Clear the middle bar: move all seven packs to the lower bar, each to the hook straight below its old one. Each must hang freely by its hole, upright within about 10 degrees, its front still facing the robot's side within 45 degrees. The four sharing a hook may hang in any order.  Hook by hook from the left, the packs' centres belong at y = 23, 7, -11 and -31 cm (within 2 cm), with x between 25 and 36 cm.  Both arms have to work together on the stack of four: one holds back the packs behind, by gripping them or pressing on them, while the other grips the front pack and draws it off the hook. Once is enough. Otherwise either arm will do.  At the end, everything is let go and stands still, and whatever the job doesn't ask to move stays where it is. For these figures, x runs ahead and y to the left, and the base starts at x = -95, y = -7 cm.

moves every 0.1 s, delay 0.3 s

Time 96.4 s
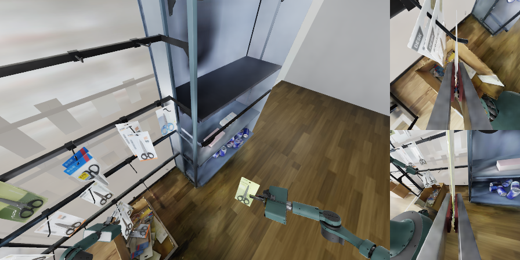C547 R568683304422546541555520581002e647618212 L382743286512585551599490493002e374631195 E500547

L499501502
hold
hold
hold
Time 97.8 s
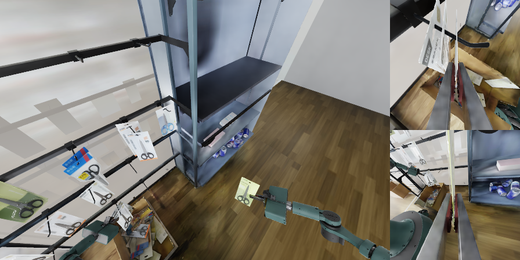C547 R568683304422546541555520581002e647618212 L377746291519574564597496476002e368631203 E500547

hold
hold
hold
L499497496
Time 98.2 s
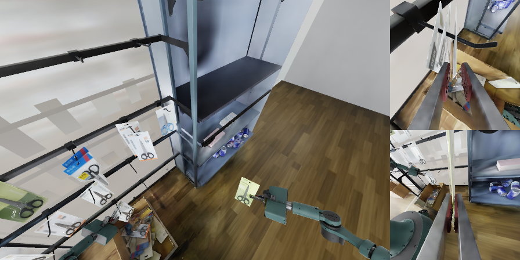C547 R568683304422546541555520581002e647618212 L376746292520572566596499472014e367631206 E500547

L497493491
L496491490
L497493488
L499493489500499500508
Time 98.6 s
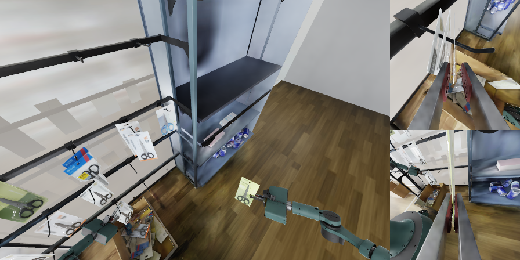C547 R568683304422546541555520581002e647618212 L376745292520571567596499472014e367631205 E500547

L500493489500499500508
L503492489
L506493490
L508493490
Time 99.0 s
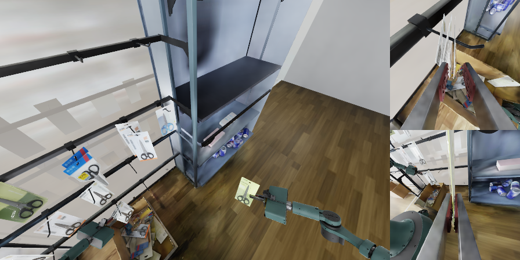C547 R568683304422546541555520581002e647618212 L375741288520571567596499473020e365629198 E500547

L508493491
L507493491
L507493491
L507493490
